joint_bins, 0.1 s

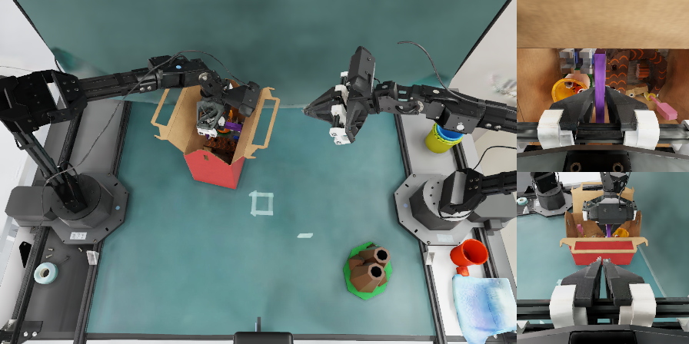R joints -22 -30 37 16 22 -20, 123 -106 296, 22 86 -47, 97 -24 1, 0. L joints 31 9 10 -6 64 48, 199 105 123, -2 -13 -99, -97 25 -1, 11. Camera -304 -1 906, 42 1 -91, 0 -100 -1

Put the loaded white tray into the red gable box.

128 128 128 128 128 128 0 128 128 128 128 128 128 0
